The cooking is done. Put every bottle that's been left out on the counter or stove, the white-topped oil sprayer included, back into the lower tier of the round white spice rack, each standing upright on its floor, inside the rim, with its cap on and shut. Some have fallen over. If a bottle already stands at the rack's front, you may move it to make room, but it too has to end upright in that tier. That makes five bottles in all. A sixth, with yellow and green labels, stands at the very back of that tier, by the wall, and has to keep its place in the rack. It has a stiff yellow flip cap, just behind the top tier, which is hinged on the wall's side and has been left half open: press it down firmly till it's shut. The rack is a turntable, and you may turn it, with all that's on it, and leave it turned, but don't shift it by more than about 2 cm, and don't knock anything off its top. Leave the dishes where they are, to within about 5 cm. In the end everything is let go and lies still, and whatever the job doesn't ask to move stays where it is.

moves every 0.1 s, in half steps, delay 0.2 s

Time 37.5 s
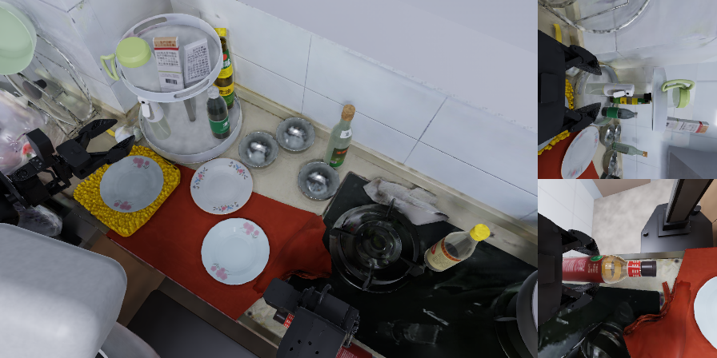C564 R535728258512598484551507586059e552646200 L411709388565519574575501434067e319669275

R473458565521498512490
R467466566523498514490
R466472570524498512490
R466476570523498514490
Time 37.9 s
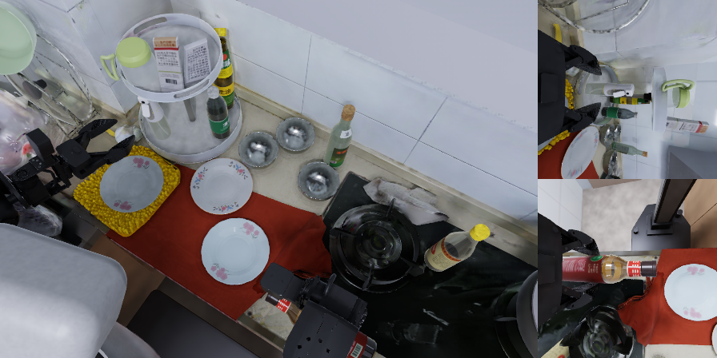C564 R530718268504600497550501587059e553643200 L411709388565519574575501434067e319669275

R479484544516498510490
R482484544516500510490
R472482554519500512490
R467476568523498514490
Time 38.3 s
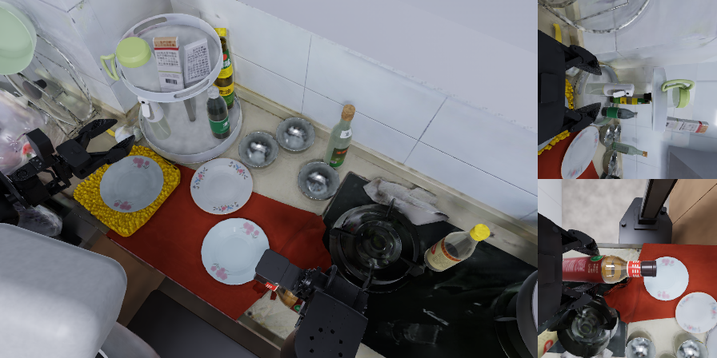C564 R524715279495599510548494587059e552645201 L411709388565519574575501434067e319669275

R481484546514498508490
R482484544516500510490
R473482557520500514490
R467476568523498514490
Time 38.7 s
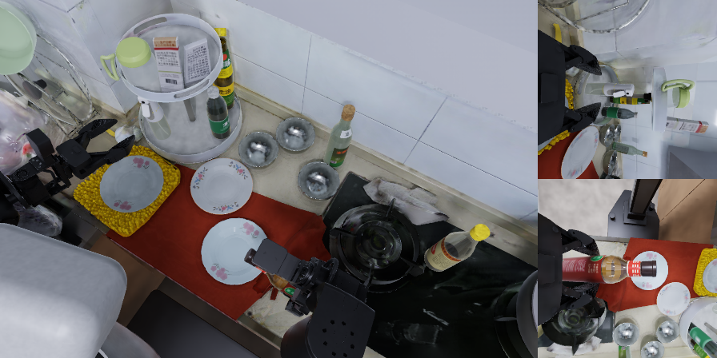C564 R517711290485596522548488587059e552649202 L411709388565519574575501434067e319669275

R481484543514500508490
R479484541514500511490
R471482556520500514490
R466478567524500515490
